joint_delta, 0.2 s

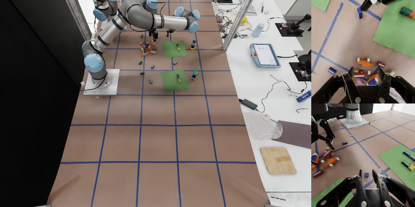R joints 113 -37 55 -79 -55 225, 531 161 69, -60 37 -71, 52 85 1, 36. L joints -113 -102 -121 -47 90 -53, 383 61 63, 0 0 -100, 50 -87 0, 75. Camera 416 -1107 1033, 0 47 -88, 100 1 0

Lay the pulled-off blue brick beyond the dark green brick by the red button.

R497494493509492456501 L500500500501500500460
